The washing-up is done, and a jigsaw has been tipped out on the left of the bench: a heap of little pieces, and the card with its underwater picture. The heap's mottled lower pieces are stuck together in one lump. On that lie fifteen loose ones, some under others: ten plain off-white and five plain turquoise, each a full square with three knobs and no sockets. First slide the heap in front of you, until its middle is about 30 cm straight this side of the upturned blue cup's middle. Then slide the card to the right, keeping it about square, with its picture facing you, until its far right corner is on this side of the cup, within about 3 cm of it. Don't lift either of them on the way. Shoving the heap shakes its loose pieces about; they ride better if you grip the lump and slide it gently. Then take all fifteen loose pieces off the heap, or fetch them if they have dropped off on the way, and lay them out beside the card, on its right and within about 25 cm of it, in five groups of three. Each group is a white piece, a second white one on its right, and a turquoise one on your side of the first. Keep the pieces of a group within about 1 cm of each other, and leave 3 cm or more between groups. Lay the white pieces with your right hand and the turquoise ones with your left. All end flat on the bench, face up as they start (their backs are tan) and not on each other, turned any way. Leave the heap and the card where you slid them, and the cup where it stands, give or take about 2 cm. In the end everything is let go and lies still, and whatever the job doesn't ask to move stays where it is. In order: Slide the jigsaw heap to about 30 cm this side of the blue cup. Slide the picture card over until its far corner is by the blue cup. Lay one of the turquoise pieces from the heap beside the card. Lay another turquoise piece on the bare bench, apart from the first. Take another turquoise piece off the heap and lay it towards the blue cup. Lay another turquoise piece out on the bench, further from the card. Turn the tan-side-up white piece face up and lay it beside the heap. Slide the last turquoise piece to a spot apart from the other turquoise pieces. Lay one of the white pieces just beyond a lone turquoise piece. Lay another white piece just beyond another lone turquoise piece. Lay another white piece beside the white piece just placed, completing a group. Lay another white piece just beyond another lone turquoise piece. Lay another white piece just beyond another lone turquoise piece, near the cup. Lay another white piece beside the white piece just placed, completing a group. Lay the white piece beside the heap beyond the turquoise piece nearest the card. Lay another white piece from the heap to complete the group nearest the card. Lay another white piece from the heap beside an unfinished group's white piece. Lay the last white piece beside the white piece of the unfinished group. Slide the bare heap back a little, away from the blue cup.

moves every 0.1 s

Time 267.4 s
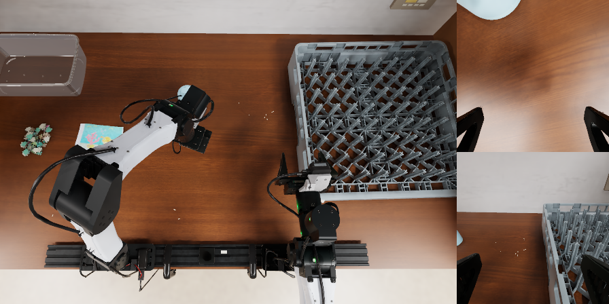C572 R548678306493509599600502507094 L471712327497598518594509468094

L490499499
L480498498499499500500
L467495498499498500500
L460489500500498499500
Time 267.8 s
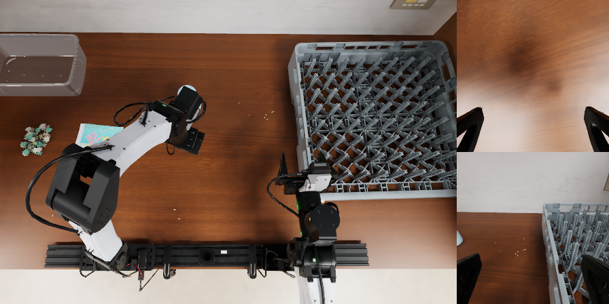C572 R548678306493509599600502507094 L463715325494599514595510471094

L463484500
L464483500502501497500
L463484498502502497500
L461486498501502498500
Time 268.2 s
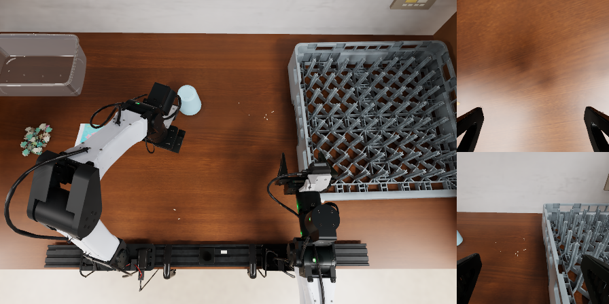C572 R548678306493509599600502507094 L450713325495599513596509474094

L460486497501502498500
L461486498501502498500
L461486496
L461486497501502499500
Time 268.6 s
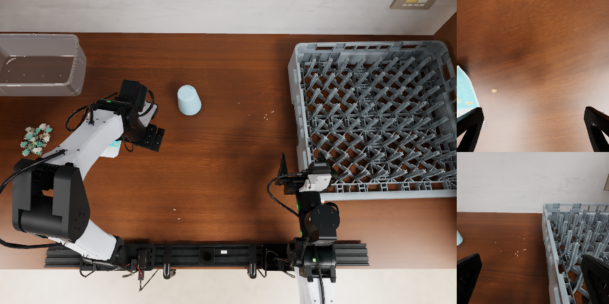C572 R548678306493509599600502507094 L436711324495599511597508477094

L461487497
L462487498501502499500
L461487498501502498500
L460487499502503498500
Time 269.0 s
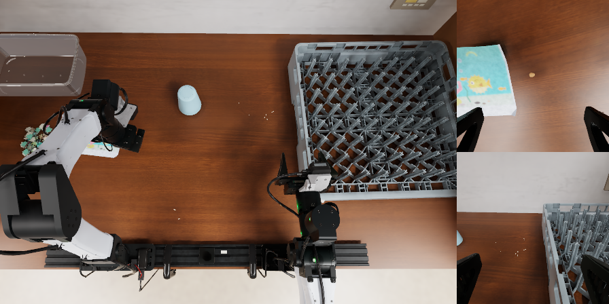C572 R548678306493509599600502507094 L422711322495600507598506480094

L461485503503503499500
L460485505503503499500
L459484508504503499500
L458485511504502499500
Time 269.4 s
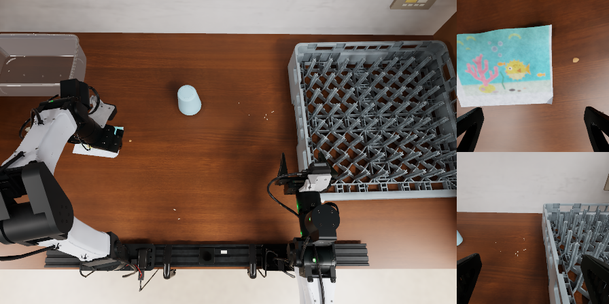C572 R548678306493509599600502507094 L410709321496600506598505481094

L459490510502503499500
L458493509501503499500
L458493509502503499500
L457492510502502500500
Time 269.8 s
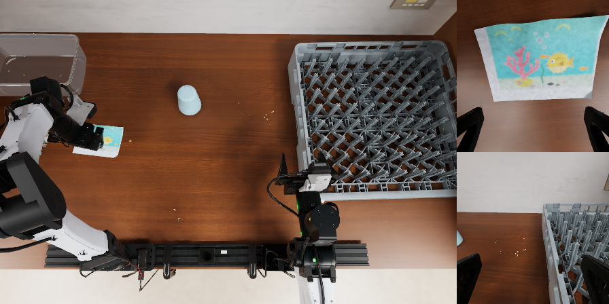C572 R548678306493509599600502507094 L395709322497600504599504483094

L456492510
L457493510502502500500
L456494509
L455494509502502500500
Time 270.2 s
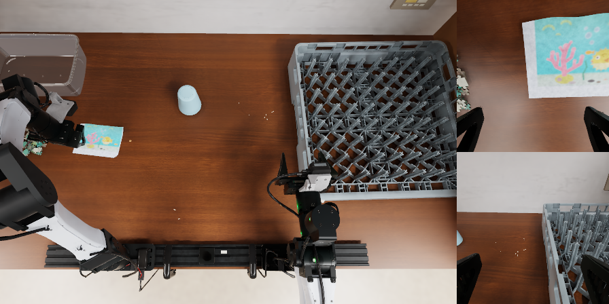C572 R548678306493509599600502507094 L381709323497600502599503485094

L456494509502501500500
L455494508501501500500
L454495508
L454496508502501500500
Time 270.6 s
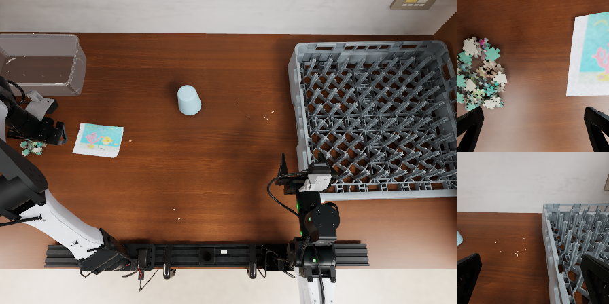C572 R548678306493509599600502507094 L367709324498600500599502487094

L457499507
L463501507502501500500
L470501507
L474501507
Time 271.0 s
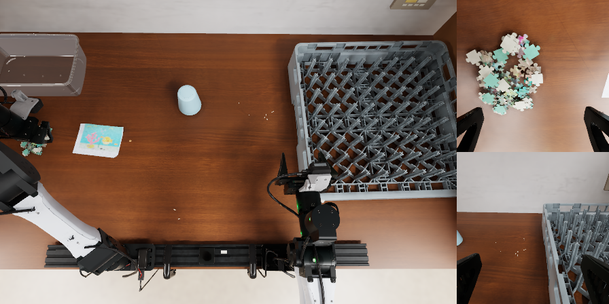C572 R548678306493509599600502507094 L356711325499600499599501488094

L478499506502501500500
L484497505
L488500505
L490501505
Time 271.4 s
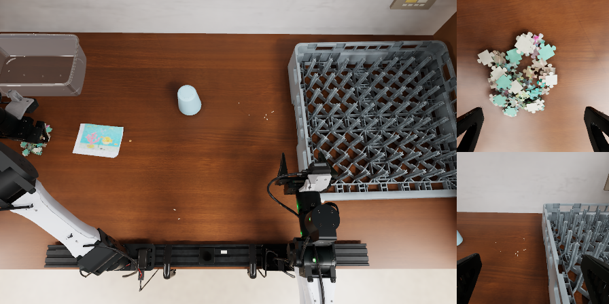C572 R548678306493509599600502507094 L353712325499600498599501488094

L489503505
L489504505
L488504505502500501500
L487503506
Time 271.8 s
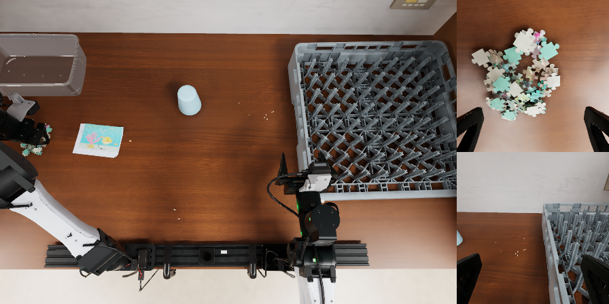C572 R548678306493509599600502507094 L353714324500600497599499488094

L488501507503500502500
L489498506503500502500
L489496507504501502500
L489496507504501502500
L490496506503500502500
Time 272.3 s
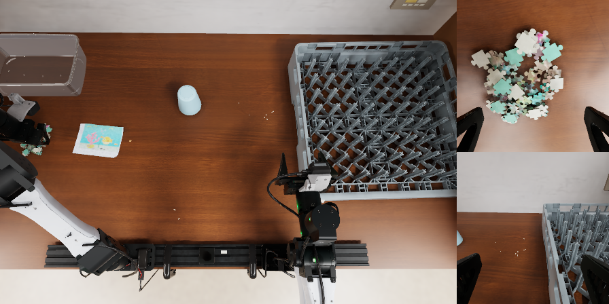C572 R548678306493509599600502507094 L352715325501600497599499488094

L490496506503500502500
L493497505503500502500
L496499503
hold
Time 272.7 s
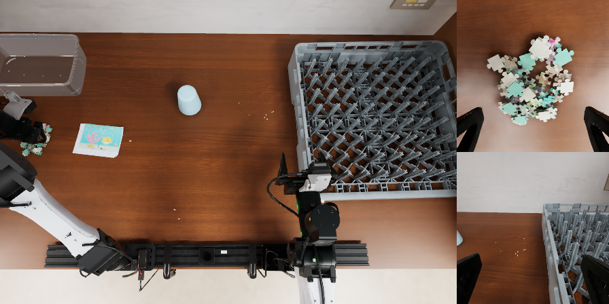C572 R548678306493509599600502507094 L349715326498600499599501488094

hold
hold
L502501506499495501500
L503503510498491502500
L503503510498491502500
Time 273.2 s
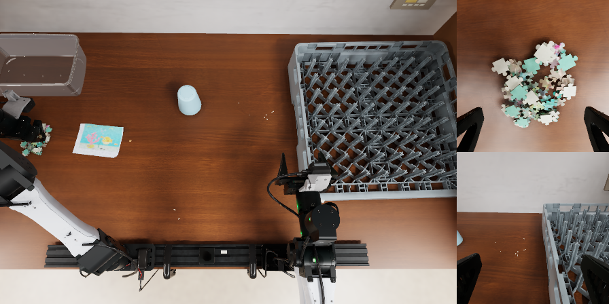C572 R548678306493509599600502507094 L349715327498600500600502491094

L505504509496490503500
L505503510496490503500
L504502509496489504500
L504503507496490503500
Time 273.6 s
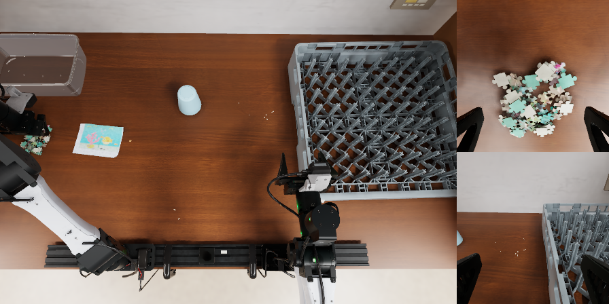C572 R548678306493509599600502507094 L350716331496600499600504499094

L503504503496492503500
L502506501496494502500
L502506499497496502500
L502505499497497502500
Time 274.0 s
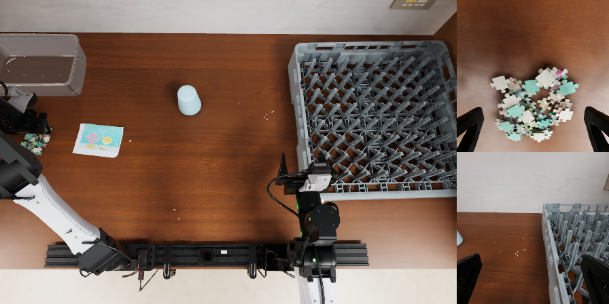C572 R548678306493509599600502507094 L350717332496600498600504504094

L503504498497498501500
L503503498497498501500
L503503498497499501500
L503503498497499501500
L503503498497499501500
